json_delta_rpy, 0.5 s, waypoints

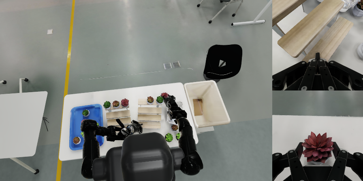R 549 -263 63, 73 9 -68, 12 -99 -1, 67. L 286 -32 69, 36 -54 -76, -83 -56 1, 0. Camera 24 4 1356, 41 0 -91, -4 -100 -1

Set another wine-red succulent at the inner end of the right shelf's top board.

{"right": {"position": {"x": 51.9, "y": 46.7, "z": 94.5}, "rotation": {"roll": -0.2, "pitch": -0.5, "yaw": 16.3}, "grip": 0.52}, "left": {"rotation": {"roll": 0.0, "pitch": 0.1, "yaw": 0.0}}}
